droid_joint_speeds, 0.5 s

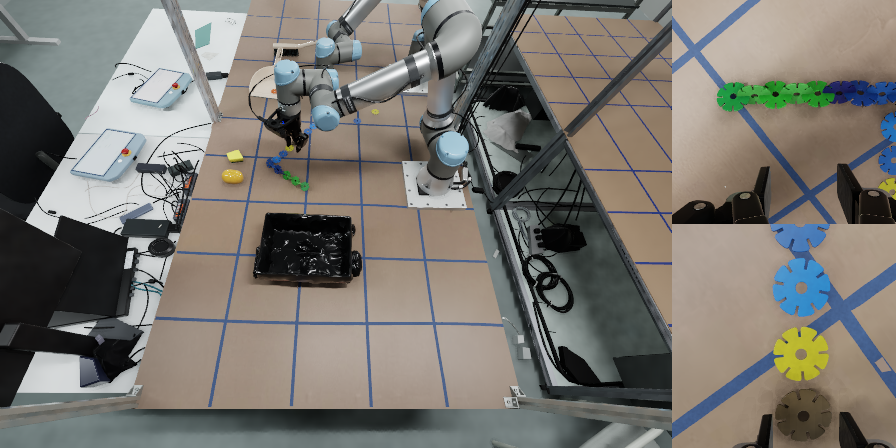R joints 111 -65 107 -132 -90 -33, 488 -42 42, 0 0 -100, 82 -58 0, 44. L joints -82 -106 -98 -64 92 -45, 596 333 175, 0 0 -100, 82 -57 0, 44. Camera 460 1130 1018, -3 -48 -88, -100 -1 5

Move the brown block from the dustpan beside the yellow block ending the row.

[0.00, -0.14, -0.11, 0.25, 0.00, 0.00, 0.50, 0.00, 0.00, 0.00, 0.00, 0.00, 0.00, 0.50]
